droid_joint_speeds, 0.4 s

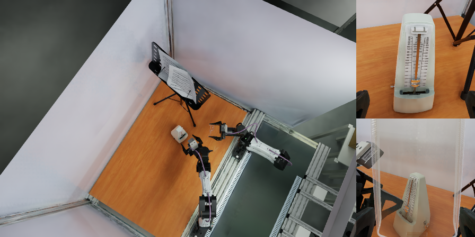R joints -5 25 7 20 -32 -4, 257 -239 237, 89 45 4, 44 -89 8, 75. L joints -59 113 73 13 -33 -18, 355 -116 168, 85 -37 -38, -38 -92 6, 92. Camera 284 131 1734, 13 -21 -97, -86 -51 0

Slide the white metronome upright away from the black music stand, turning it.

[-0.07, -0.05, 0.04, -0.18, -0.03, 0.06, 0.23, -0.03, 0.15, 0.20, -0.08, -0.12, 0.01, 0.00]
